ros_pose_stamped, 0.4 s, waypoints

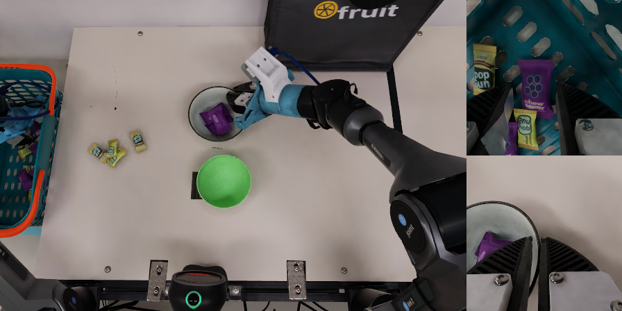R 429 -23 202, 39 65 -65, 76 -63 -18, 7. L 414 516 17, 12 14 -98, 75 -66 0, 40. Camera 109 -25 847, 27 1 -96, 0 -100 -1
right_pose: {position: {x: 0.4294, y: -0.0231, z: 0.2019}, orientation: {x: -0.836, y: -0.354, z: -0.338, w: 0.248}}
right_gripper: {position: 0.0070}
left_pose: {position: {x: 0.4136, y: 0.5164, z: 0.0172}, orientation: {x: -0.906, y: -0.412, z: -0.082, w: 0.038}}
left_gripper: {position: 0.0401}

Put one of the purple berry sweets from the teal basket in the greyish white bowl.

right_pose: {position: {x: 0.4293, y: -0.0230, z: 0.2020}, orientation: {x: -0.836, y: -0.354, z: -0.337, w: 0.249}}
right_gripper: {position: 0.0000}
left_pose: {position: {x: 0.4140, y: 0.5173, z: 0.0134}, orientation: {x: -0.907, y: -0.410, z: -0.086, w: 0.041}}
left_gripper: {position: 0.0000}
